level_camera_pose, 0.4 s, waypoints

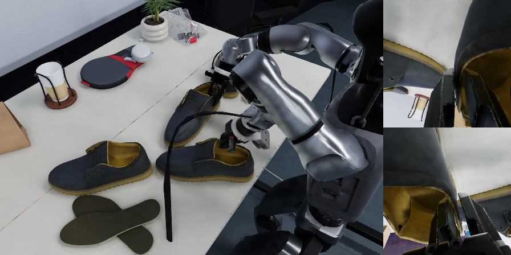R 62 592 672, -34 85 -41, 87 12 -48, 10. L 81 593 509, -43 87 25, -11 22 -97, 10. Camera 662, 0 72 69, 100 0 0
R516648418466585459587512452010 L520648377457587525489522403010

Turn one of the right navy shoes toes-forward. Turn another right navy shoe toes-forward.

R516648418466585459587512452000 L520648378457586526488523403000
